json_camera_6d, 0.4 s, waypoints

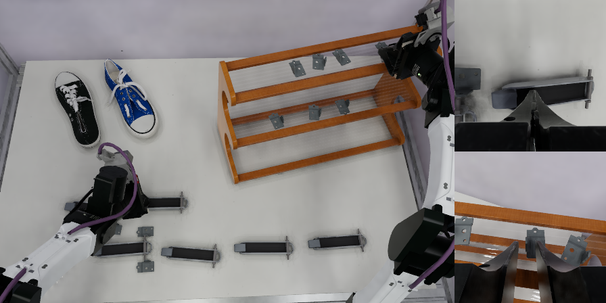R 354 -227 870, -37 -72 59, 92 -34 17, 23. L -206 122 1004, 24 -26 94, 95 -16 -28, 0. Camera 1003, 4 -42 -91
{"right": {"position": [0.354, -0.227, 0.870], "rotation": [-0.075, -0.608, -0.790, 0.924, -0.340, 0.174], "gripper": 0.023}, "left": {"position": [-0.206, 0.122, 1.004], "rotation": [-0.223, -0.953, -0.203, 0.946, -0.161, -0.282], "gripper": 0.000}}

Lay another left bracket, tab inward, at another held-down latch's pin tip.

{"right": {"position": [0.354, -0.225, 0.874], "rotation": [-0.071, -0.616, -0.785, 0.924, -0.337, 0.181], "gripper": 0.023}, "left": {"position": [-0.210, 0.130, 1.008], "rotation": [-0.215, -0.961, -0.174, 0.951, -0.165, -0.263], "gripper": 0.000}}
